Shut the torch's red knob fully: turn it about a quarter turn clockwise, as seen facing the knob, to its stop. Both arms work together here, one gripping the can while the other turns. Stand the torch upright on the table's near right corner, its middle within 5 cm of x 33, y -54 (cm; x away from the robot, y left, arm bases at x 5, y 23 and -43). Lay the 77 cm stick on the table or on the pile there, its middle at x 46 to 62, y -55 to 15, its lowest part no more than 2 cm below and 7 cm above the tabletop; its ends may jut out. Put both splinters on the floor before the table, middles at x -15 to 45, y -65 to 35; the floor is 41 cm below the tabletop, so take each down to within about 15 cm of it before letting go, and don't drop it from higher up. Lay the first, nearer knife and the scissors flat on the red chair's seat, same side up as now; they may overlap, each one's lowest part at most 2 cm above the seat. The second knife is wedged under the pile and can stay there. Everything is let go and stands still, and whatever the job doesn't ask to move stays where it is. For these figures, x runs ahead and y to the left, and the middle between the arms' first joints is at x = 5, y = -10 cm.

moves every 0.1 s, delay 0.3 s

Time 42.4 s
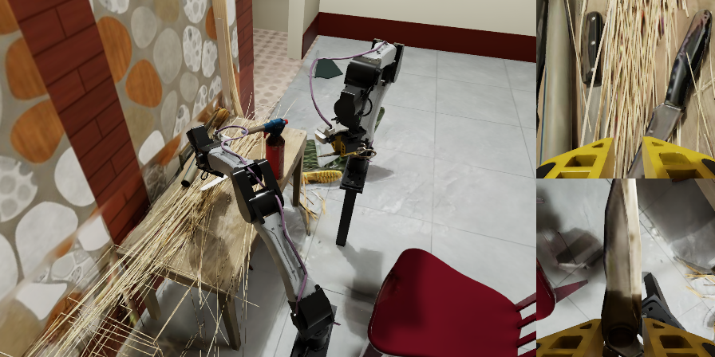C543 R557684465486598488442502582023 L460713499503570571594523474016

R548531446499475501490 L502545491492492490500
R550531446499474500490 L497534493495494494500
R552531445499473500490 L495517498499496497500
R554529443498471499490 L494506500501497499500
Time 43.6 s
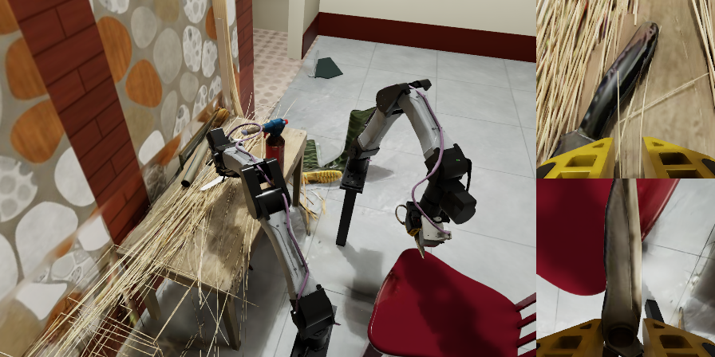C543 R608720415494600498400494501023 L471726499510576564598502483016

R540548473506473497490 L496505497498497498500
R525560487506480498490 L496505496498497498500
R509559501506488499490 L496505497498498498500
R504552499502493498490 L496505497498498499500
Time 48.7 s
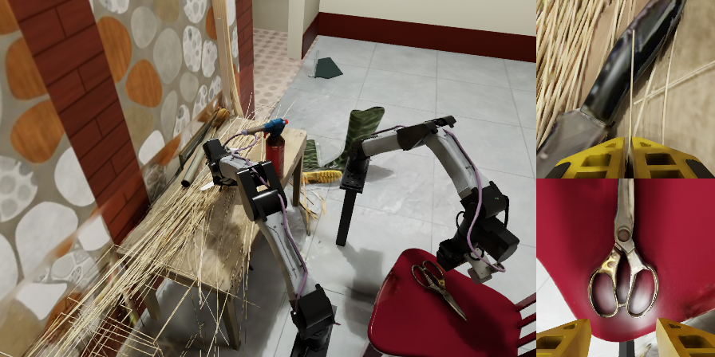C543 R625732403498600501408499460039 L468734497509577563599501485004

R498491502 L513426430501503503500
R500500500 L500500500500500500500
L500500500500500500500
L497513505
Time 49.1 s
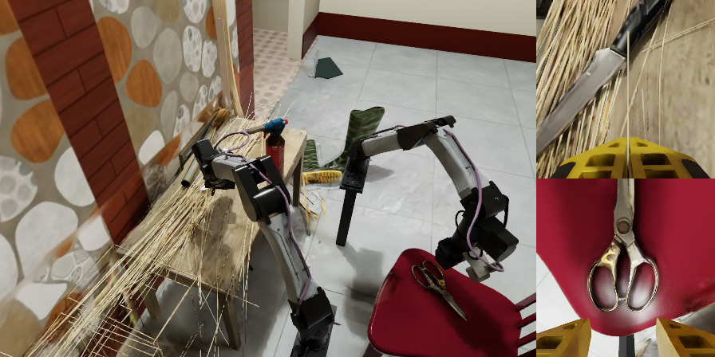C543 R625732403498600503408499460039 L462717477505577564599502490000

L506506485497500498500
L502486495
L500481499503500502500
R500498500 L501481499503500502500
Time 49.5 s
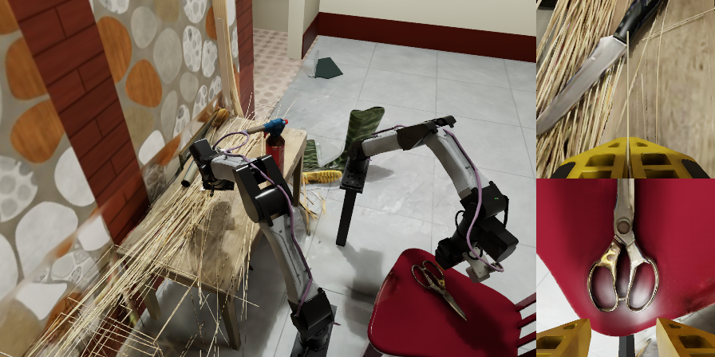C543 R625732403498600502408499460039 L463722477507579562599500489000

R500498500 L501481500503500502500
R500497499 L501481500503500502500
R500497499 L501481500503501502500
R500496499 L501481500503501502500
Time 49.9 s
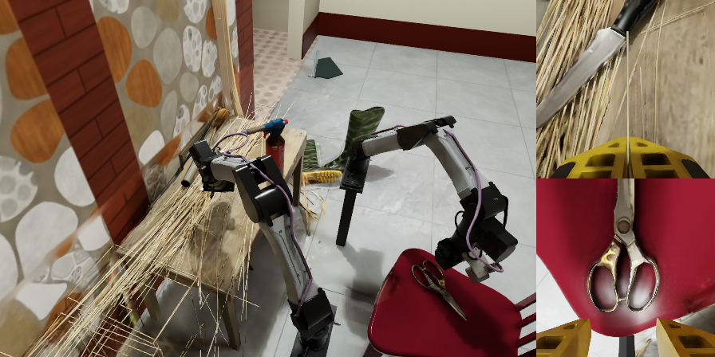C543 R625733404498600503408499460039 L462722477507579562599500489000

R500496499 L501481500503501502500
R500497499 L501481500504501502500
R500497499 L501481500504501502500
R500496499 L501482500503501502500
R500497499 L501483500503501502500
R500497499 L501484500503501502500
R500496499 L501484500503501502500
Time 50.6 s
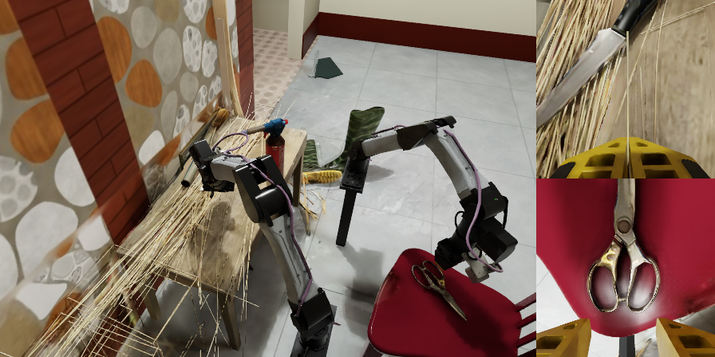C543 R625733404498600503408499460039 L462721477506578562599500489000

R500497499 L501484500503501502500
R500497499 L501484500503501502500
R500497499 L501484500503501502500
R500496499 L501486500503501502500
R500497499 L502492499
R500497499 L502499499
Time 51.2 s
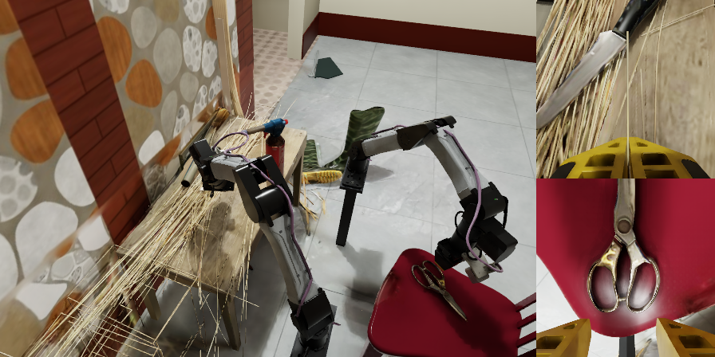C543 R625733404498600503408499460039 L462720477506578563599501489000

R500496499 L501504500
R500497499 L501504500
R500496499 L501504500
R500496499 L501504501
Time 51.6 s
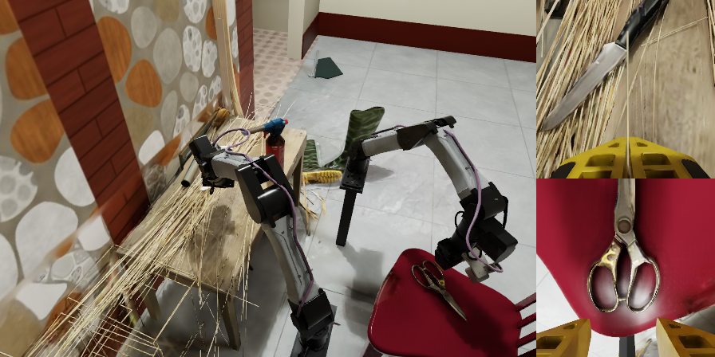C543 R625733404498600503408499460039 L462717477505577564599503489000

R500497499 L501503501
R500497499 L501503501
R500496499 L501503501
R500497499 L501503501
R500497499 L501503501
R500496499 L501503501
R500497499 L501503501
R500497499 L501503501
R500497499 L501503501
R500497499 L501502501
R500496499
R500497499 L501502500
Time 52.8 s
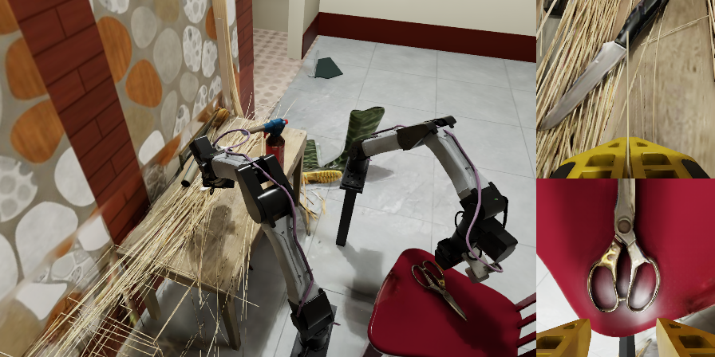C543 R625733404498600503408499460039 L462717477505577564599503489000

R500497499 L501502500
R493487490493495501512 L514502488498500499500
R486477481486489501512 L528502477496501499500
R475459471475483503507 L546499462493501500500
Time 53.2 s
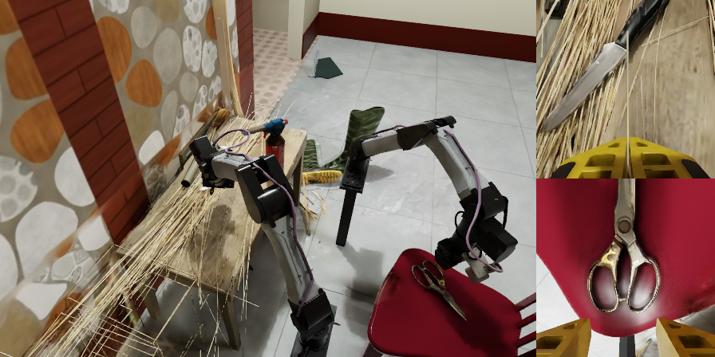C543 R625733404498600503408499460039 L462717477505576564599503489000

R466442461466478505500 L553489457494501502500
R458430455460477509500 L559485456495501503500
R456426453457477513500 L558488455494500503500
R453426459458478518500 L556493454493499503500
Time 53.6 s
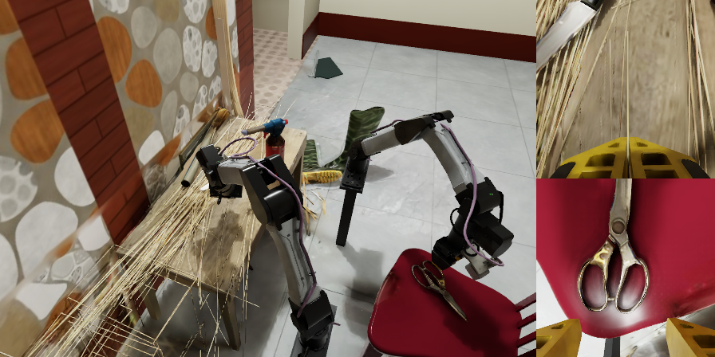C543 R620727402497600491415493448051 L474720464508581558599499487000

R450426466459480522500 L555498452491498502500
R446423474460484527500 L556501450490498501500
R444419480459488529500 L556503447489497501500
R443416490460492532500 L554516446489496501500
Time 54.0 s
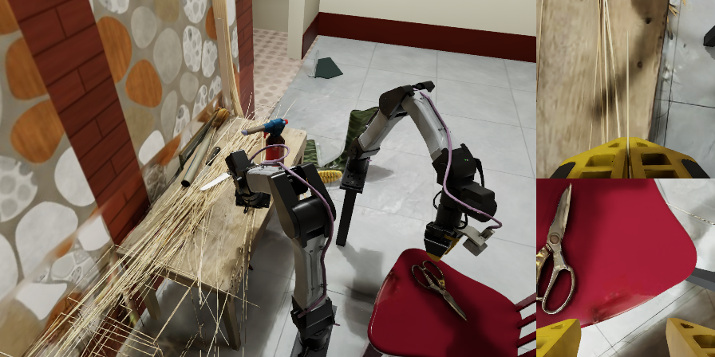C543 R606707394492589455431462438051 L495716448508584553598501482000

R441415497462496533500 L552528447488496500500
R440416507464501534500 L539550456488495500500
R440417515466504534500 L527563468491494501500
R441422527468509534500 L512573484495493502500
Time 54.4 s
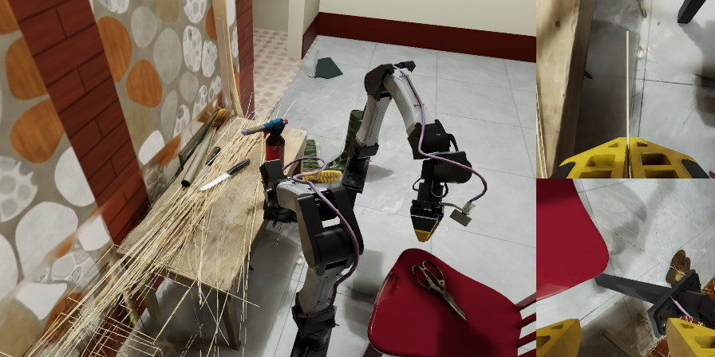C543 R589688395479565427455427448051 L515718431510588547598501478000

R441424535470512534500 L503576497499493502500
R443430544473516533500 L496575509503494503500
R444434551474520532500 L495571516507495503500
R453444549478520527500 L495569521509497503500
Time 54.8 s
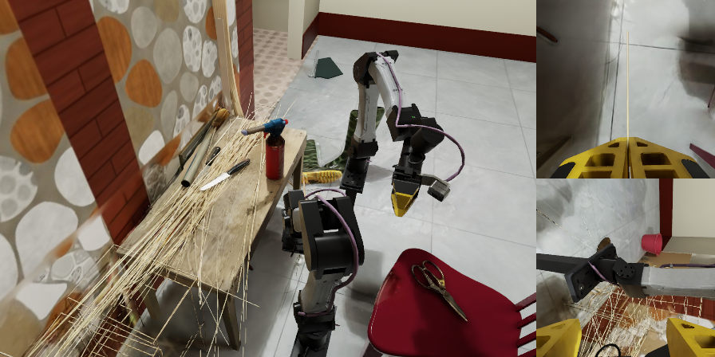C543 R572669404461534415483406470051 L523741418510593534598497479000

R460452546481519522500 L495569523510497503500
R474463529486514514500 L495570523511497503500
R484472517489510507500 L495571524511497503500
R491480507492506503500 L495571526511498503500
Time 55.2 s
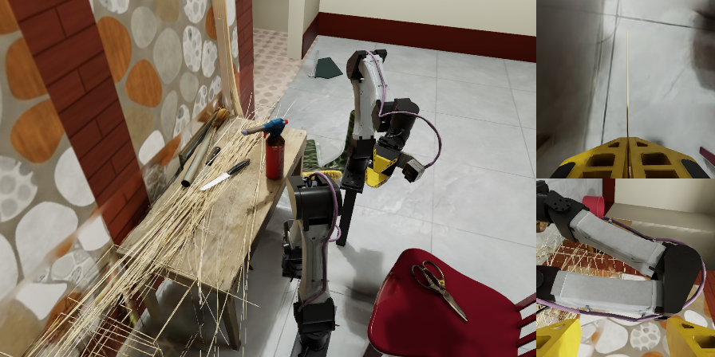C543 R559657420443506418509401487051 L523767415509595531598496481000

R493485505493505501500 L496572523510498503500
R494488504494504500500 L497573517508498503500
R494489504494504499500 L498576509505498503500
R494489504494504499500 L499566503503498502500
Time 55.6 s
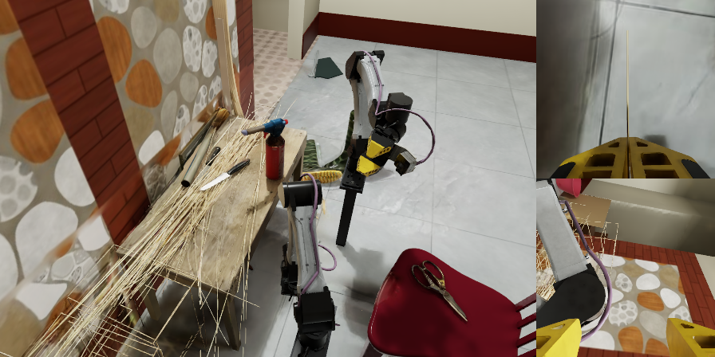C543 R557653423439498420515402490051 L523793419509593535598498481000

R495489504494504499500 L499557497501497502500
R495490504494503499500 L499534494500497501500
R495490503494503499500 L499519493499497501500
R495490503494503499500 L500509491498498501524
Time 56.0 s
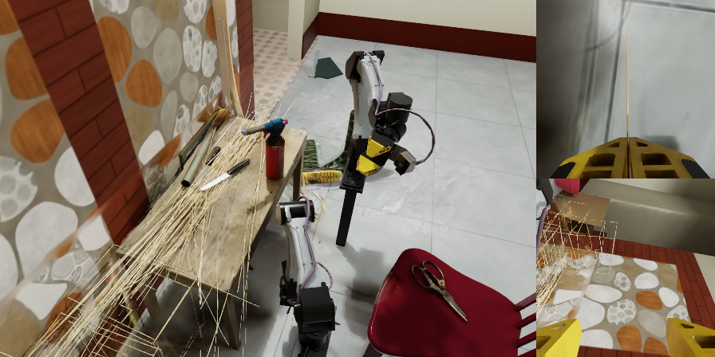C543 R557652423439498421516402490051 L523815423508591541598500481000

R495489503494503499500 L500508491497498501524
R495490503494503499500 L500508489497498501517
R495490503494503499500 L500508489496498501500
R495490503494503498500 L500492493499497501540
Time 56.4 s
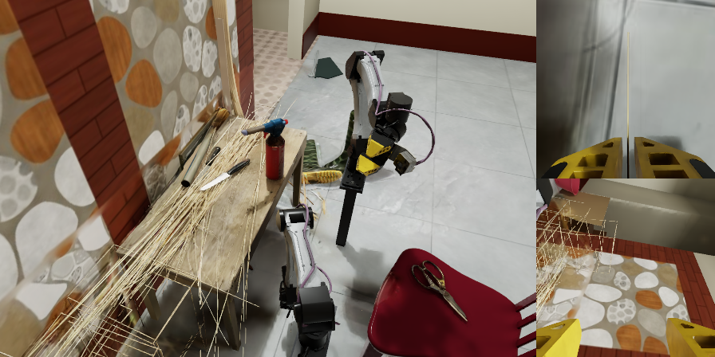C543 R557652423439498421516402490051 L523817424508590543598500481023

R495490503494503498500 L500475497501496501540
R495490503494503499500 L499450505505495500540
R495490503494503499500 L498431521511494501531
R495490503494503498500 L497422530515493501522
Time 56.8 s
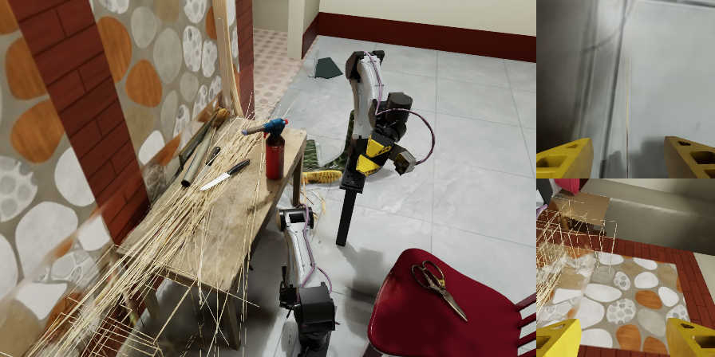C543 R557652423439498421516402490051 L523815422508590542598500482063

R495490503494503498500 L498422530515493500506
R495490503494503498500 L498425524513493500500
R495490503494503498500 L498427521512493500500
R495490503494503498500 L498428519511493499500
